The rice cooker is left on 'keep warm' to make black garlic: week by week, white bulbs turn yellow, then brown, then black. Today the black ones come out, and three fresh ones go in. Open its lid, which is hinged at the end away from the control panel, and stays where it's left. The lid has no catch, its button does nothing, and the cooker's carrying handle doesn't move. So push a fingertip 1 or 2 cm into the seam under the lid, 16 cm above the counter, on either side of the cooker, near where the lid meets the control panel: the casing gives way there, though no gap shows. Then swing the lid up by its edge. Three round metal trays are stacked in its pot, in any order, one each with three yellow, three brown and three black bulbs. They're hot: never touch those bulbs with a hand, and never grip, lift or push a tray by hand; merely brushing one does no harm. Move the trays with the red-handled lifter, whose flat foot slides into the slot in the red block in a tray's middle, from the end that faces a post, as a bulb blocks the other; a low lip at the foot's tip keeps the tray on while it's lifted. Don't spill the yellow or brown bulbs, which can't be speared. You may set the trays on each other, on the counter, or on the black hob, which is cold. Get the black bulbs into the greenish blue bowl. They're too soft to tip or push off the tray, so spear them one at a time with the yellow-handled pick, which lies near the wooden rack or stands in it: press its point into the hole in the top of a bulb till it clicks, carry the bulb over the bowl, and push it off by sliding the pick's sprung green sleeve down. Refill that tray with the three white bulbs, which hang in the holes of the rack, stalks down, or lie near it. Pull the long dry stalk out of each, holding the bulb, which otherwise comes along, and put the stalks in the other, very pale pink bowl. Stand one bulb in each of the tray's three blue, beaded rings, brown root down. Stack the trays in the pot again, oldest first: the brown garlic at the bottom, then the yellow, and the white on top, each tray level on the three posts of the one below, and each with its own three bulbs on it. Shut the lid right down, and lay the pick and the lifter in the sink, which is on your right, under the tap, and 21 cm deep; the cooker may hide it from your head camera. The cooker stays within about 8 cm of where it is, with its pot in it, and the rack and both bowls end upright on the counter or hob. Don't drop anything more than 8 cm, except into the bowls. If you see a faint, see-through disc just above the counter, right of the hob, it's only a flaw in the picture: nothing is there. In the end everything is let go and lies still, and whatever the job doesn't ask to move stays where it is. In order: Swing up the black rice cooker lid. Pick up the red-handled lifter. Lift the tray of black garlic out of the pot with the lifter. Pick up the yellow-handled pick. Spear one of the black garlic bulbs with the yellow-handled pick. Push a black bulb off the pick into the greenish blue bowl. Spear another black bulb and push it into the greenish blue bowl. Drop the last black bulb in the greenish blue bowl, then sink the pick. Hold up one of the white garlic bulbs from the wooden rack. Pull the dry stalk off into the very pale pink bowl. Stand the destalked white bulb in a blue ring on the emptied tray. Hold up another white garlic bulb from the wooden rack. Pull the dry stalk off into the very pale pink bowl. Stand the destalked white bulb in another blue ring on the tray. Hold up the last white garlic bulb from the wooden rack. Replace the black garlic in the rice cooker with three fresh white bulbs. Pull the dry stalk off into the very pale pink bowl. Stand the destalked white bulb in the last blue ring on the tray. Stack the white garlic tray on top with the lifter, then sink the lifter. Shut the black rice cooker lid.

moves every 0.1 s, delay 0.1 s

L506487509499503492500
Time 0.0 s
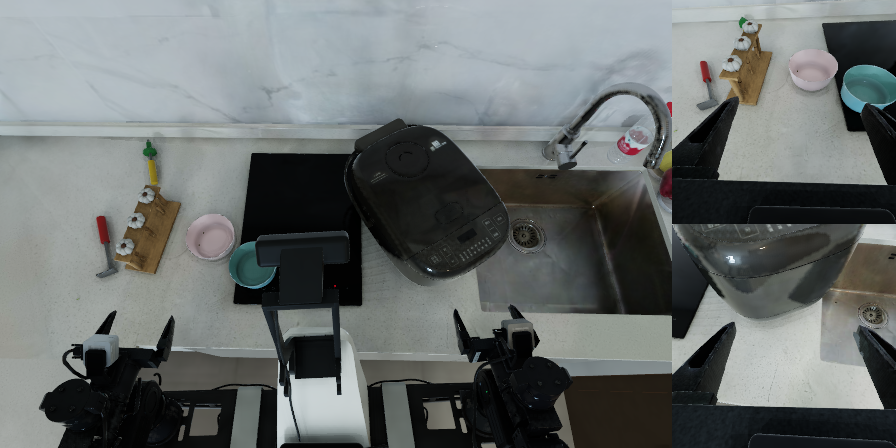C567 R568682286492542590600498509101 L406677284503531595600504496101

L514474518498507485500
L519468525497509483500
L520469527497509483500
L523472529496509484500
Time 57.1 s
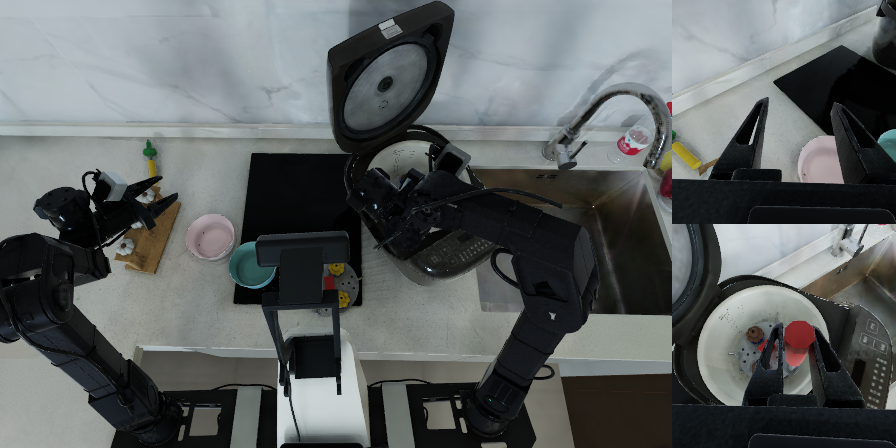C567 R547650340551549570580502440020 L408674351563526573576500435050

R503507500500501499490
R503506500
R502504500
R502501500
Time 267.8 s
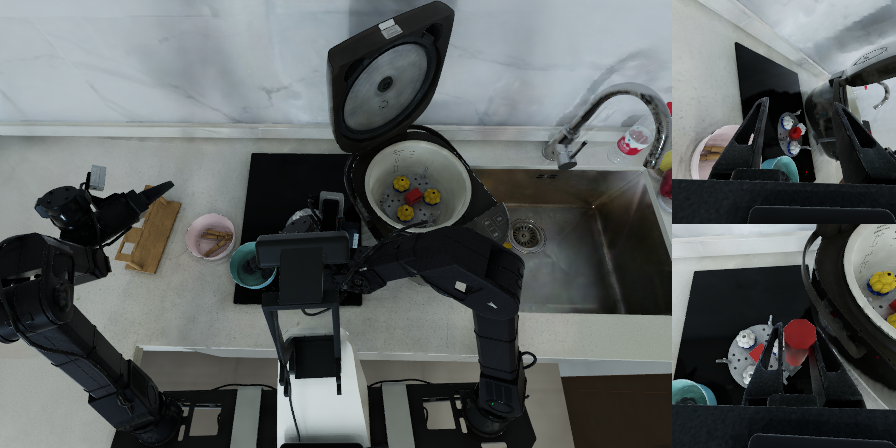C567 R496676337508551586600500491020 L409674351563526573555419481051

R497498498
R498498498
R498499499
hold
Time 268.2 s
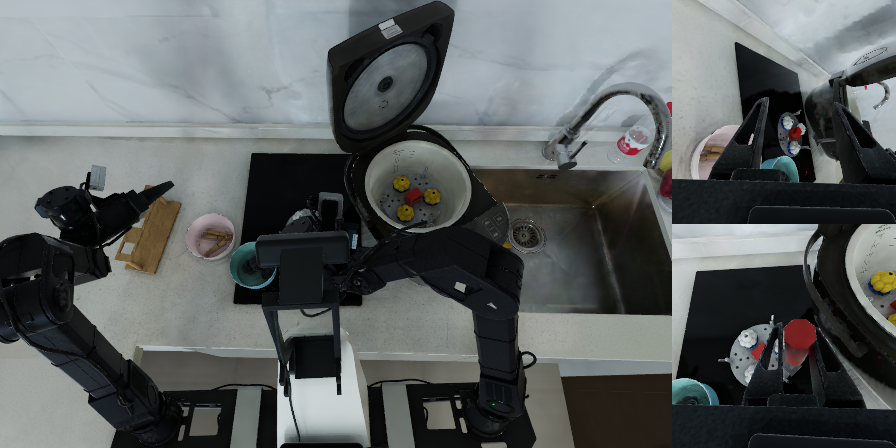C567 R495676336507550586600501491020 L409674351563526573555419481051

hold
R490503500
R483506500501501501490
R481509499
R487507499
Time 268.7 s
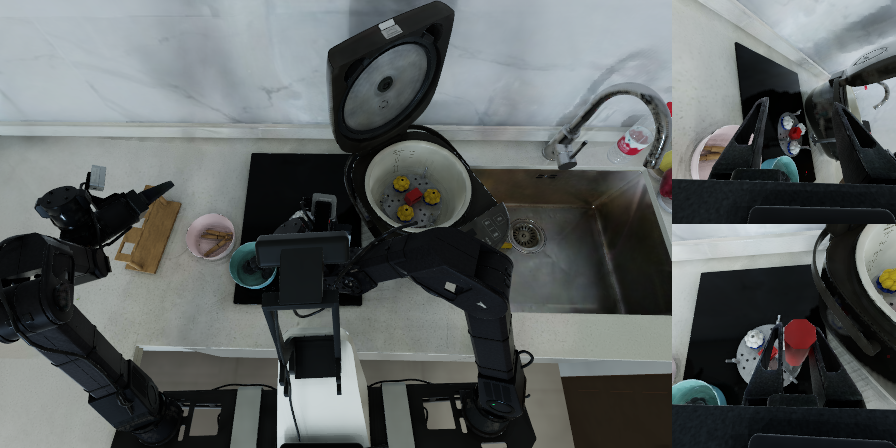C567 R491677336507550586600502490020 L409674351563526573555419481051

R495507500
R500508501500501500490
R501509502
R502510502
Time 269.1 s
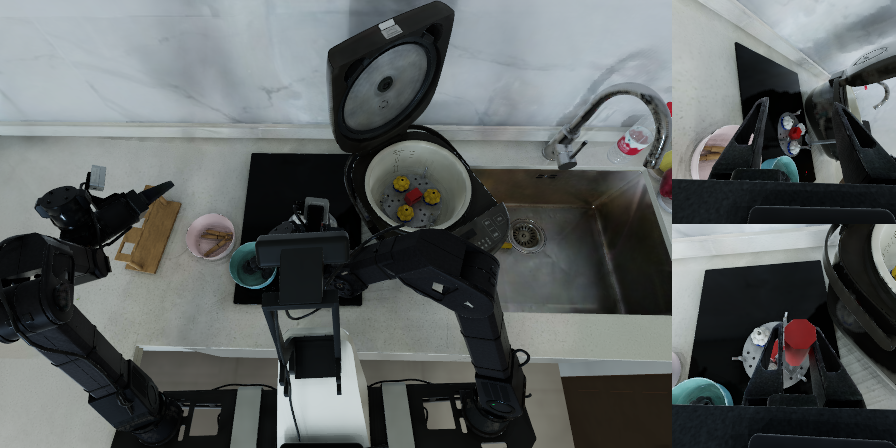C567 R489679336507550587599503490020 L409674351563526573555419481051

R503510502
R503510502
R502510502
R502507502
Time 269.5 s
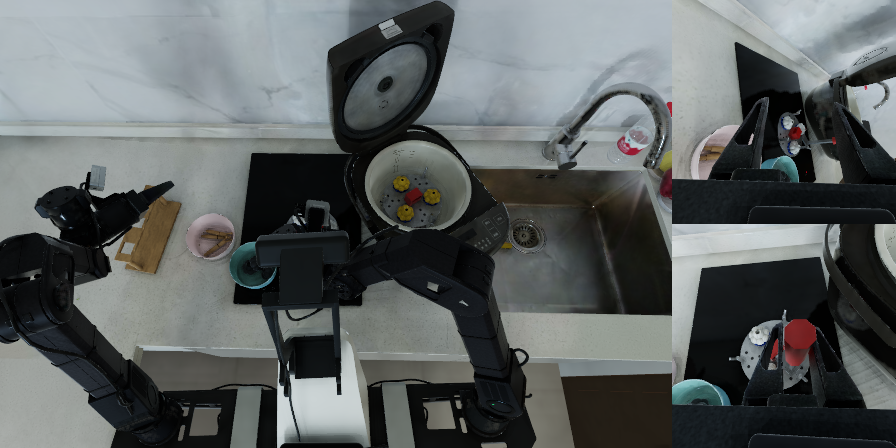C567 R489682336508549587599503489020 L409674351563526573555419481051

R502504501
R502502501
R502502501
R502502501
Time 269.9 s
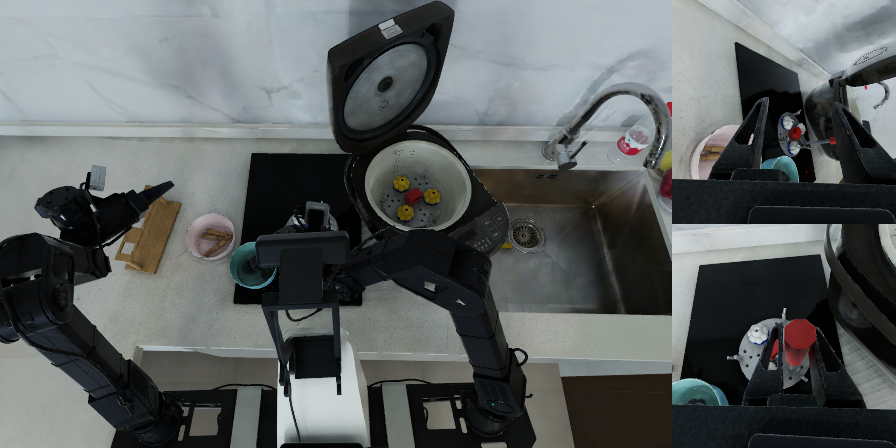C567 R489683336508549587599502489020 L409674351563526573555419481051

R502501501
R502501501
hold
hold
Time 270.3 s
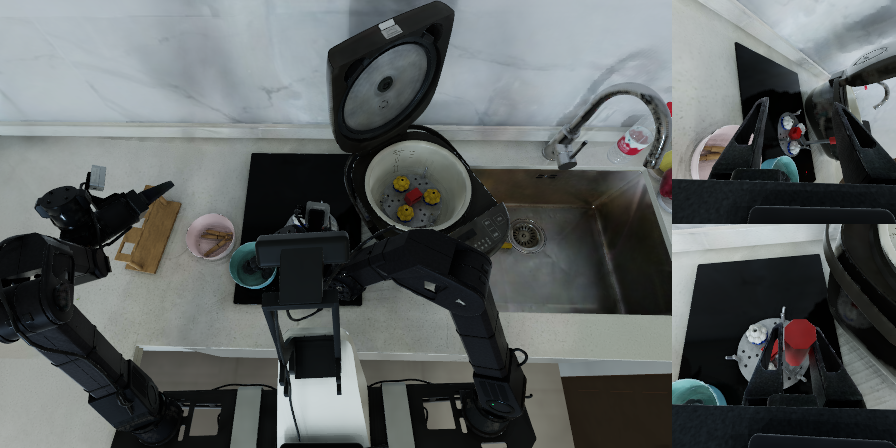C567 R489684336508549586599502489020 L409674351563526573555419481051

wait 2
R497501502500500499490
R494503503
R495502502
R496504502
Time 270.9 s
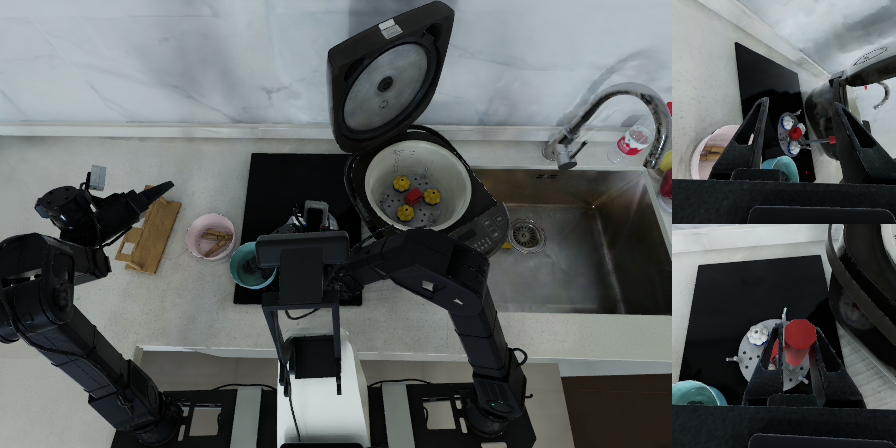C567 R488684337509549587599502489020 L409674351563526573555419481051

R497505504
R497505504
R496505504
R495504505
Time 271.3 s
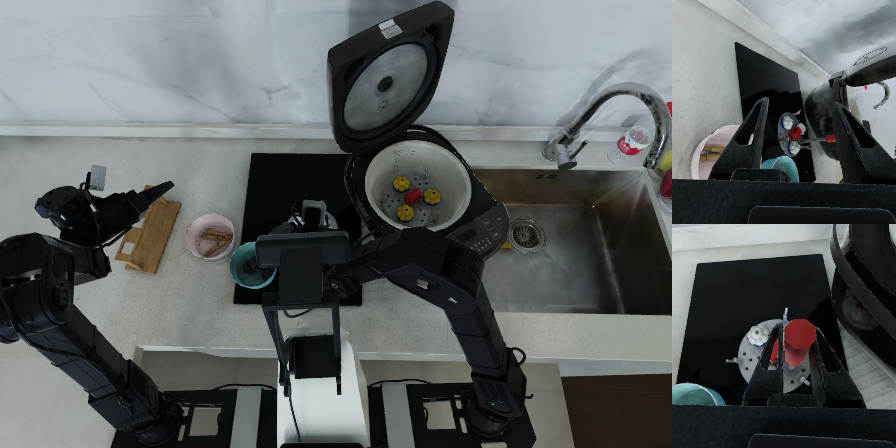C567 R487686338509549586599501489020 L409674351563526573555419481051

R497502504
R499502502
hold
hold
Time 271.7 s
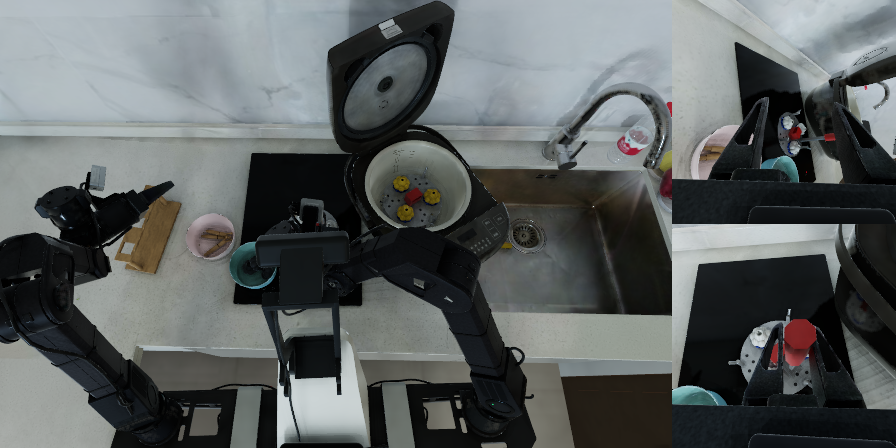C567 R487686339509549587599501489020 L409674351563526573555419481051

hold
R498501501
R497500502
R496500505
R495500507
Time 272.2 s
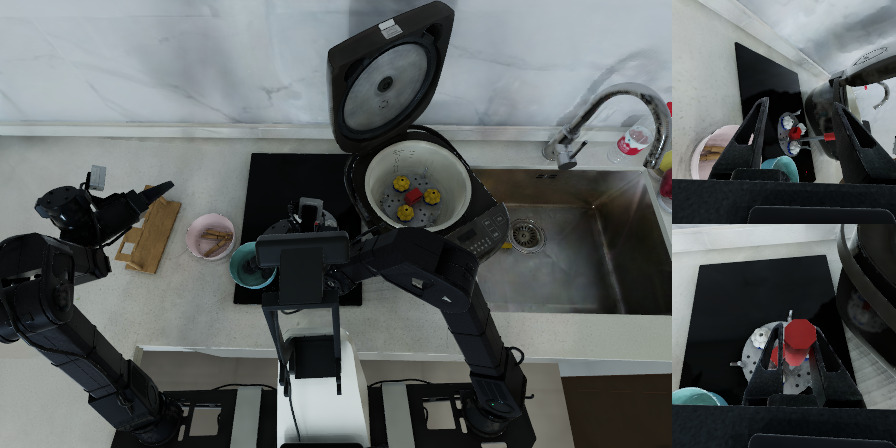C567 R486686340509549587599501489020 L409674351563526573555419481051

R495500507
R495500506
R495500506
R495500506
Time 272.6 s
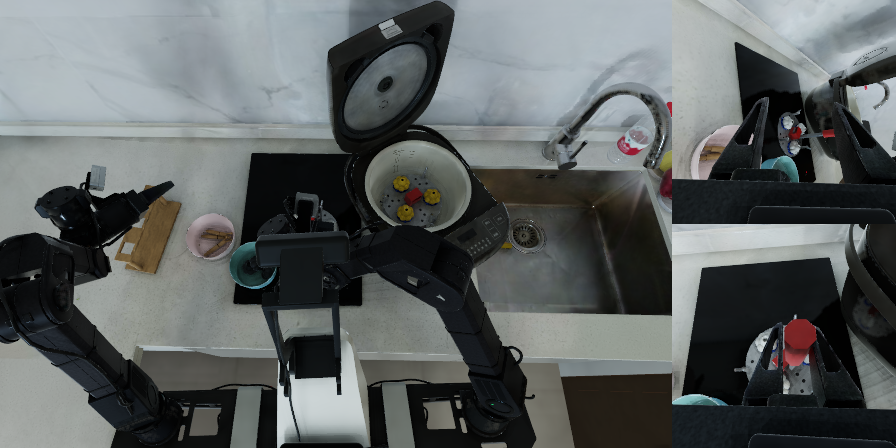C567 R484686342509549587599501489020 L409674351563526573555419481051

R496500505
R497500503
hold
hold
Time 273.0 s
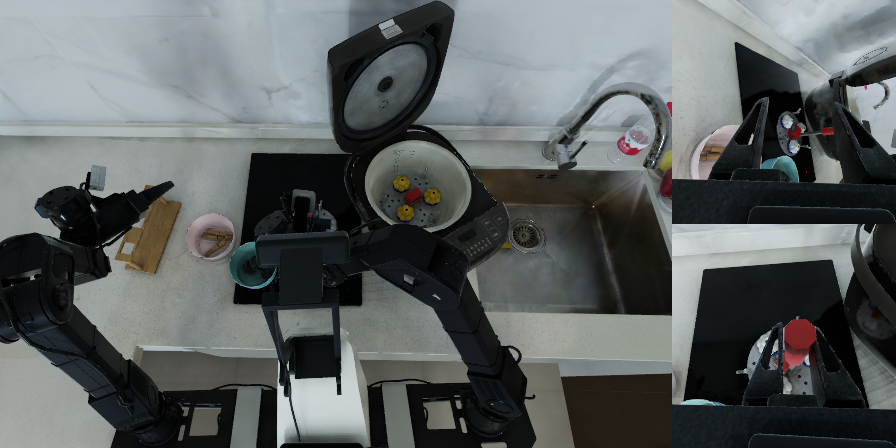C567 R483686344509549587599501489020 L409674351563526573555419481051

hold
hold
R499497499
R498493497
R498489497
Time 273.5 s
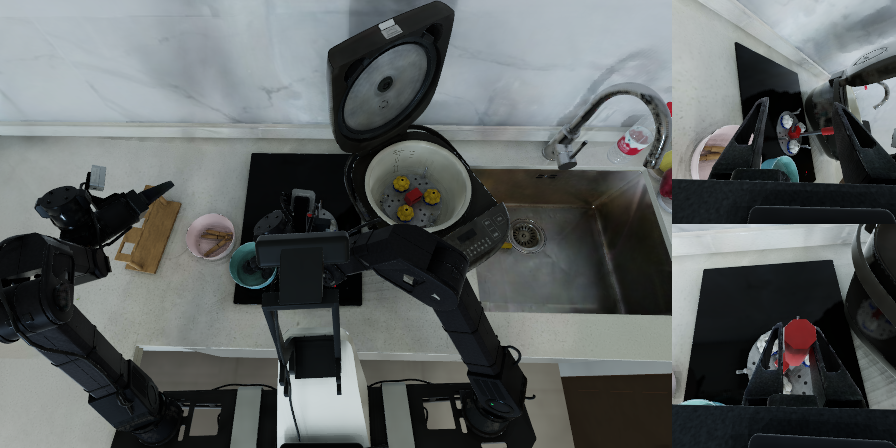C567 R483686344509550586599500489020 L409674351563526573555419481051

R497488498
R499471498500496502490
R499456498500492501490
R500447498501486502490
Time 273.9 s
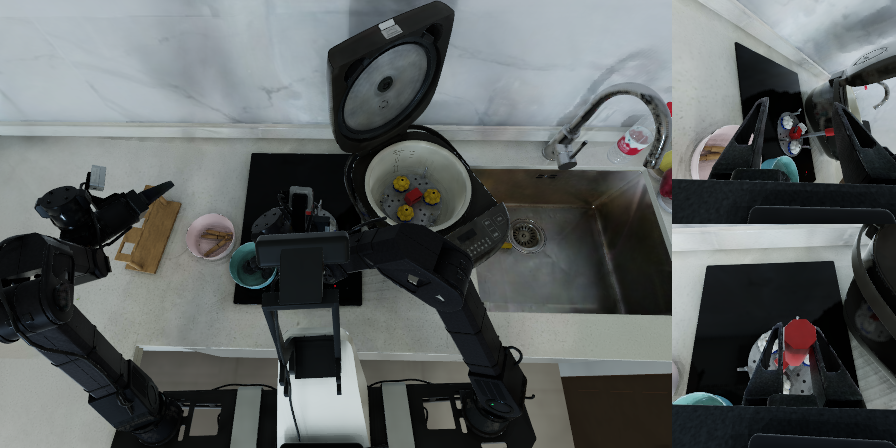C567 R482682343506552585600498494020 L409674351563526573555419481051

R501445498502483504490
R506449498502483504490
R508452498501483503490
R508451497501483503490
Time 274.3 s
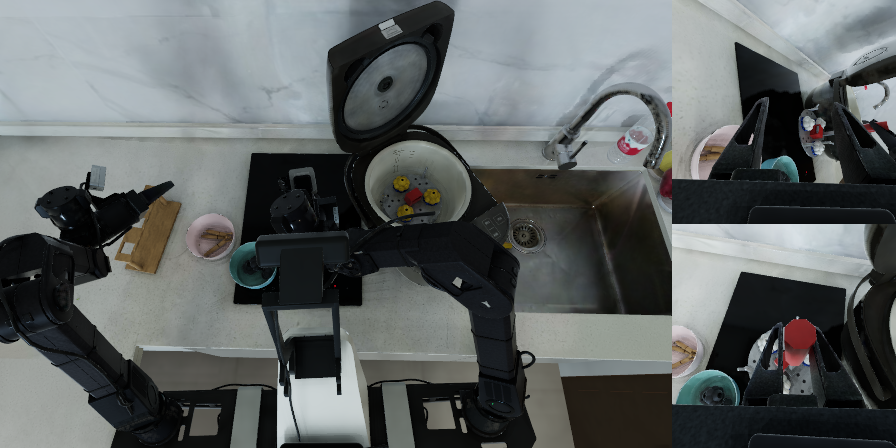C567 R482664342484552584598498519020 L409674351563526573555419481051

R509449498501483503490
R520446498502487504490
R531444498502492504490
R538455498502502503490
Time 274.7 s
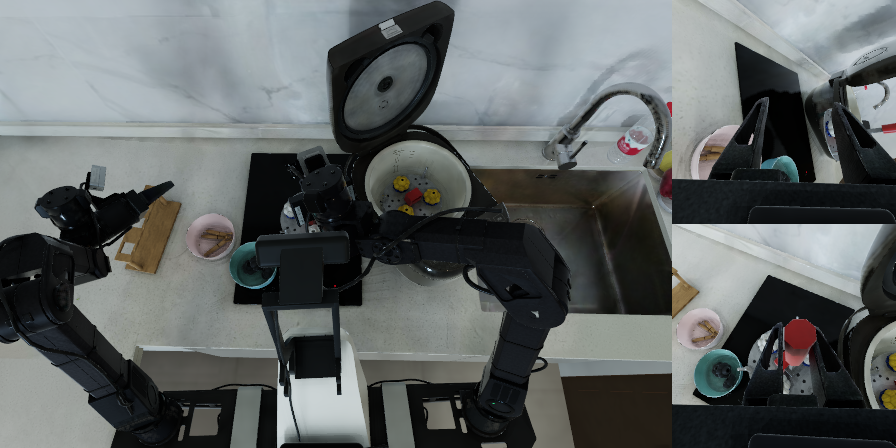C567 R486649340465553577591499542020 L409674351563526573555419481051

R539467500502508503490
R537477499501510503490
R523484499501506503490
R525487503501507502490
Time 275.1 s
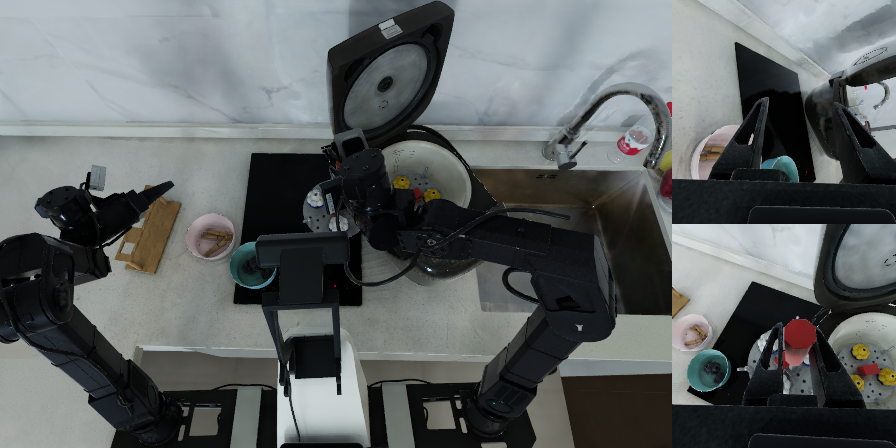C567 R500638340470551580594499535020 L409674351563526573555419481051

R532490506501511502490
R541489508501514501490
R541490510502514502490
R540493512502514502490
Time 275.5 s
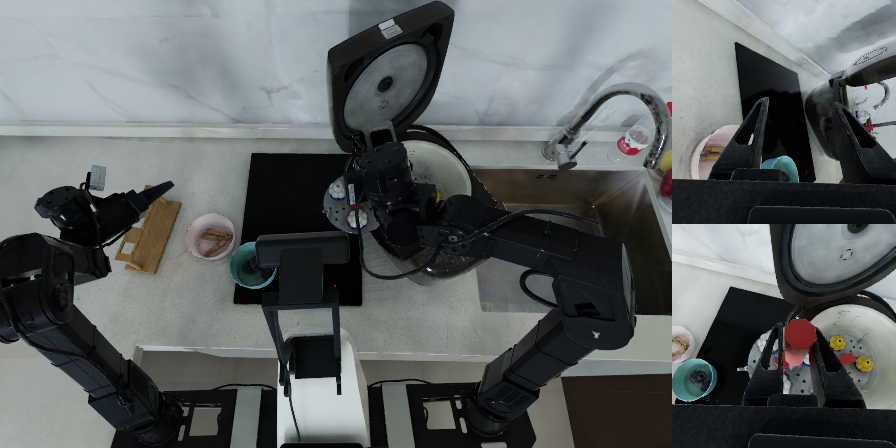C567 R511637343482552584598499522020 L409674351563526573555419481051

R539495513501514502490
R539496513501514502490
R539495513502515502490
R537494512502514502490
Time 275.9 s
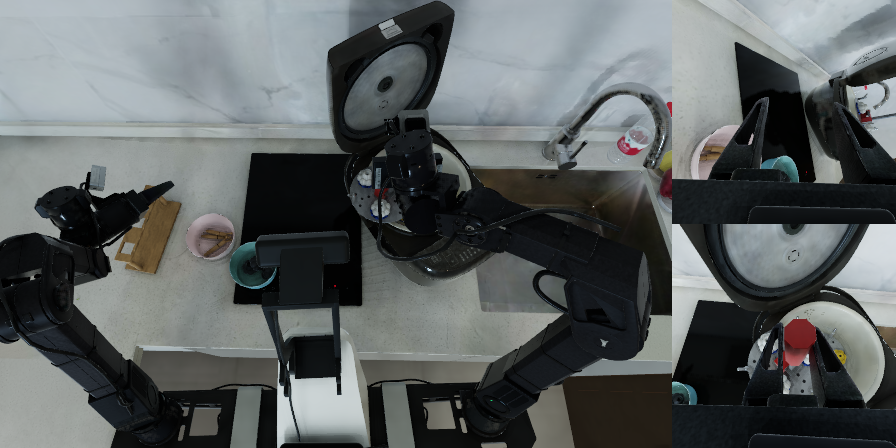C567 R525637348497552586600500504020 L409674351563526573555419481051

R525495507501509501490
R520494506502507501490
R519493506502507502490
R520493506502508502490
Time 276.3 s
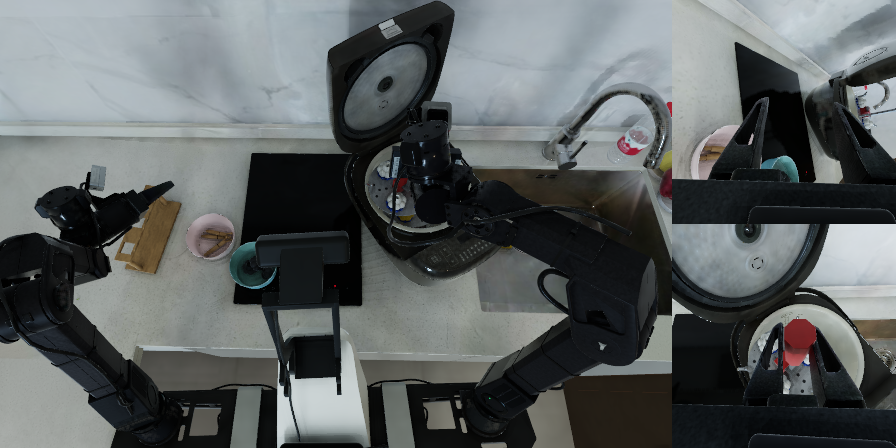C567 R534638352507552585600499493020 L409674351563526573555419481051

R516493505502506502490
R513494504502505502490
R512494503502505502490
R510494502502504501490
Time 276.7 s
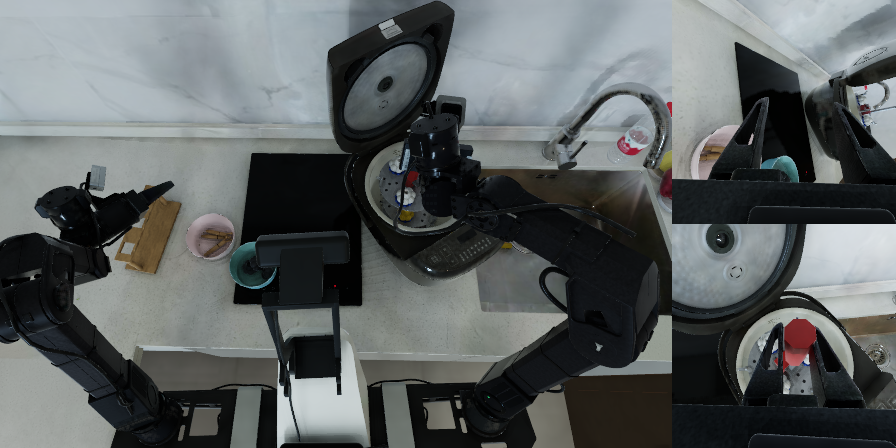C567 R540638354513552585599499485020 L409674351563526573555419481051

R509494502502504501490
R510494503502504501490
R510494503502504502490
R506495502502502502490
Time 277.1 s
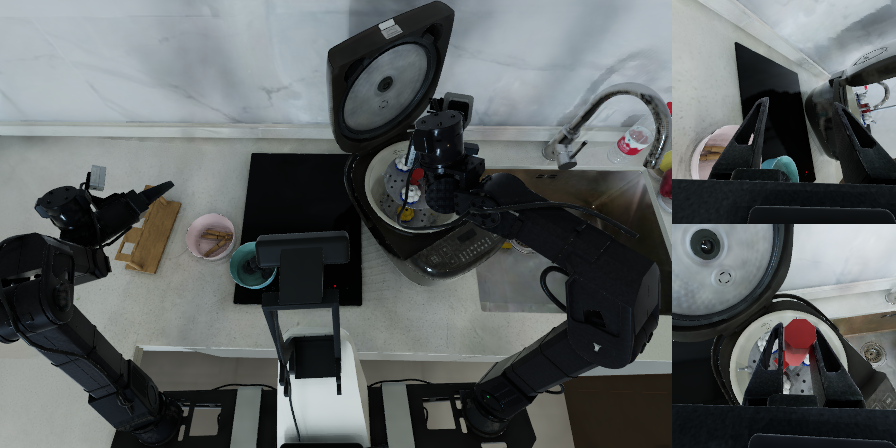C567 R543638355516552584598499481020 L409674351563526573555419481051

R503495501
R502494500
R502494500
R501494500
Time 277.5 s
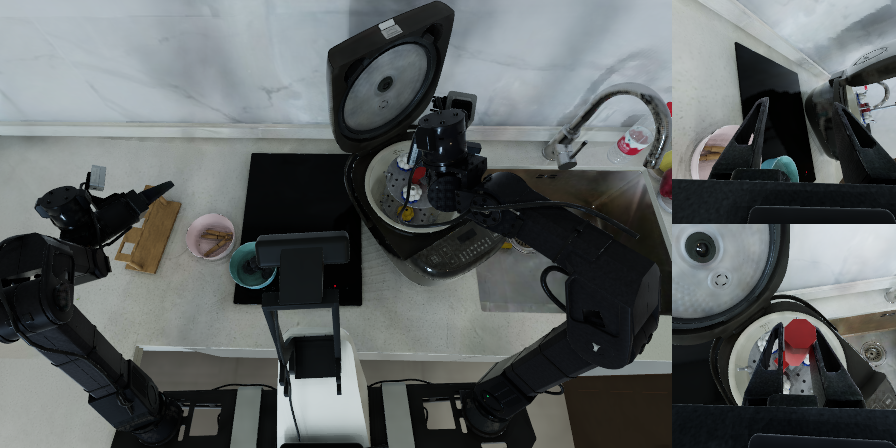C567 R543638355517552584598500481020 L409674351563526573555419481051

R501494500
R501495499
R501496500
R501498500
hold
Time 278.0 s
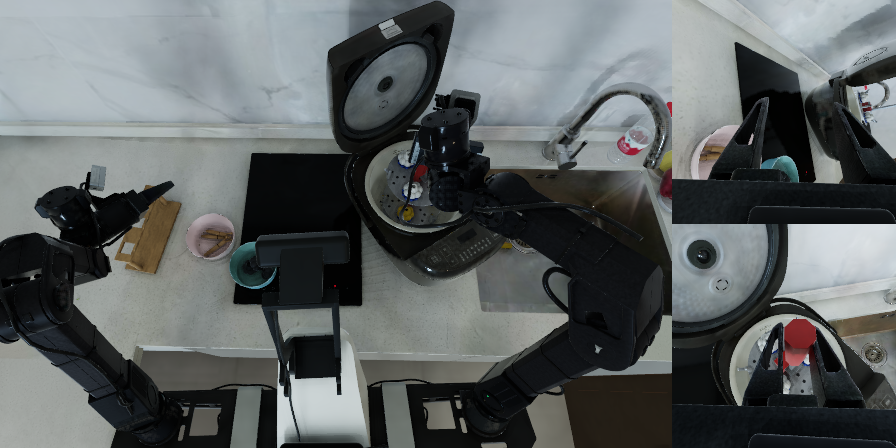C567 R544636355517550585598501480020 L409674351563526573555419481051

hold
R500515499
R500527498500500499490
R501525497
R501524497
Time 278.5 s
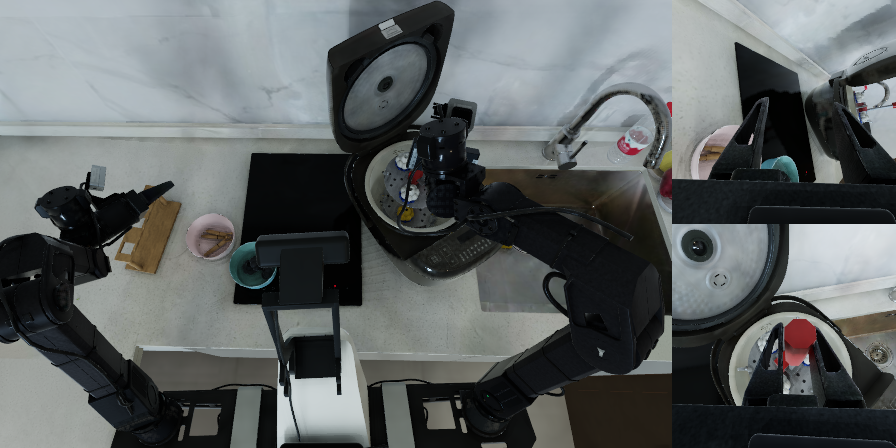C567 R544642355517550585598502480020 L409674351563526573555419481051

R501520499
R502522498
R502518498
R501515499
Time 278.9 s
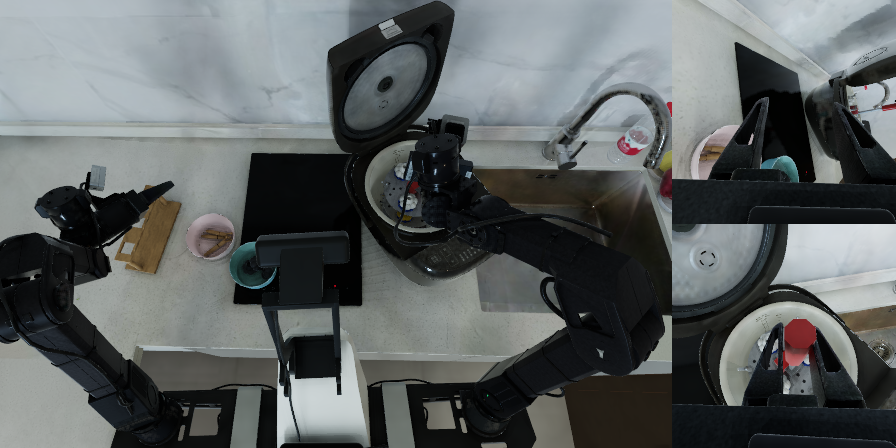C567 R544649354517550585598501480020 L409674351563526573555419481051

R501512500
R501511500
R501511500
R500511500
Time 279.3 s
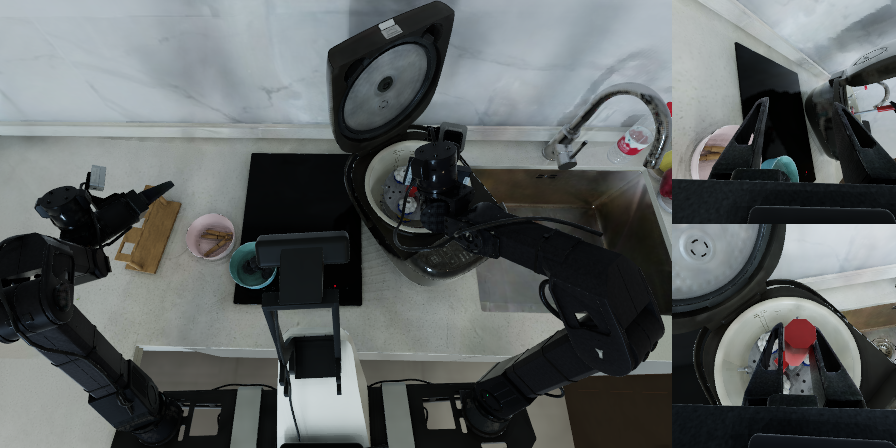C567 R544652354517550585598502480020 L409674351563526573555419481051

R500511500
R500510500
R500509500
R500508499497500498490
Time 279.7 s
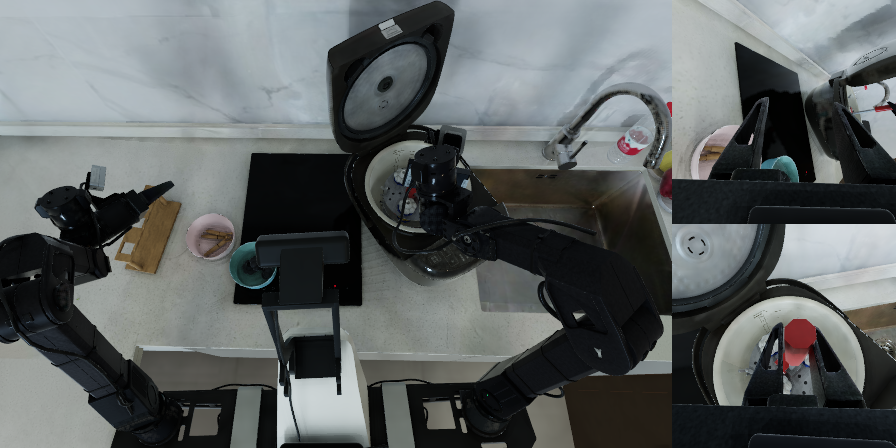C567 R544654354517549586598503479020 L409674351563526573555419481051

R500507499498500498490
R500507500
R500507500
R500507499497499499490
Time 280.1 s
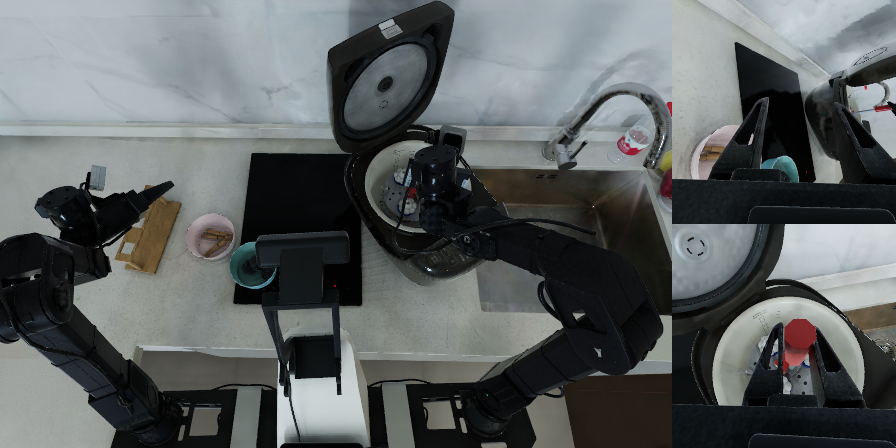C567 R544654355517549586598502479020 L409674351563526573555419481051

R500506499
R500503500
hold
hold
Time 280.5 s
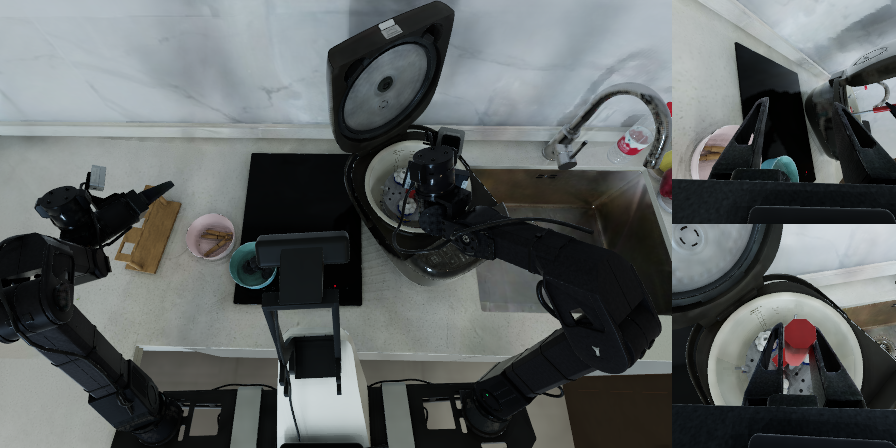C567 R545655354518550585598500479020 L409674351563526573555419481051

R502500496 L513493504502500498460
R504500491 L526487508503500496460
R505500488 L535483508504501495464
R503500491 L523489504503501497483
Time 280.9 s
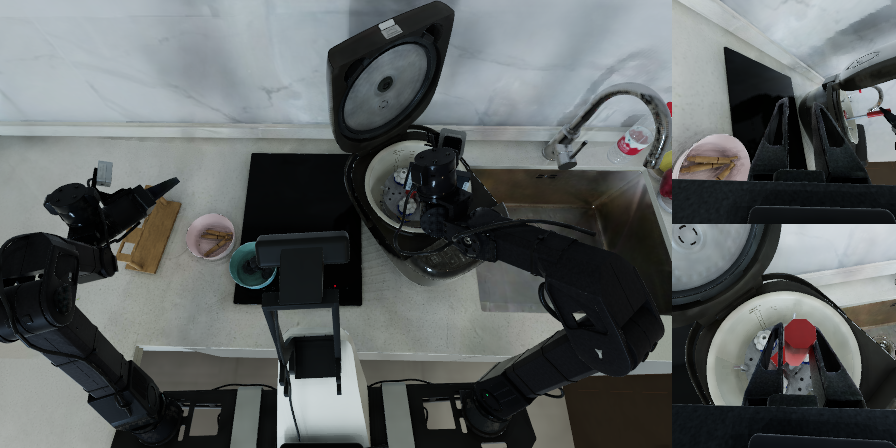C567 R545655353518550585598501479020 L415671353564522574553417480010

R503500492 L523489504503501497500
R504500490 L527487508503500496500
R505500488501500501490 L536482508505502496500
R503500491 L524486505504501498500
